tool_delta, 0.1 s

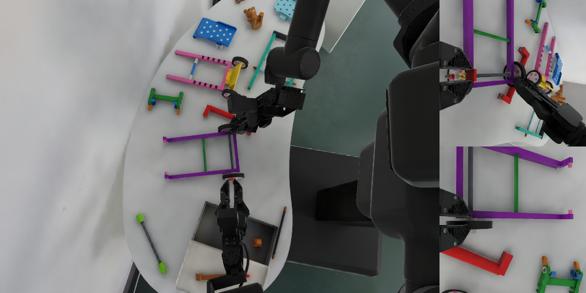R 46 897 291, -48 88 -4, -9 0 100, 12. L 36 873 96, 1 51 86, 99 -14 7, 17. Camera 963, 0 97 24, 100 0 0

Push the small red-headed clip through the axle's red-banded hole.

R500500500500500500488 L492502504500501499483
